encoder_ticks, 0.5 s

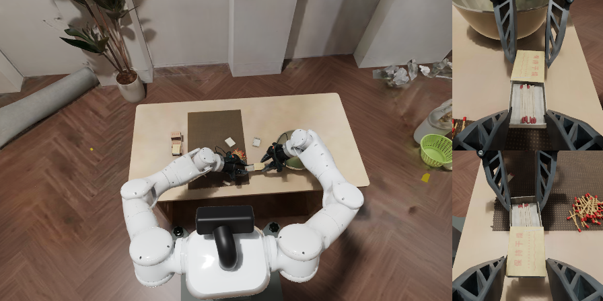R joints -32 -41 20 -65 23 2 72, 458 -186 67, -4 61 -79, 100 3 -3, 37. L joints 31 -64 -3 -74 -47 14 -30, 449 -103 62, 10 -79 -61, -99 -14 2, 32. Camera -118 -1 1262, 49 -1 -87, -3 -100 -1
1685,1583,2272,1303,2312,2075,2868,37,2405,1323,2017,1201,1512,2211,1702,32

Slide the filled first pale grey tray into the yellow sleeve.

1685,1583,2272,1303,2312,2075,2868,35,2391,1301,2024,1237,1520,2191,1664,29
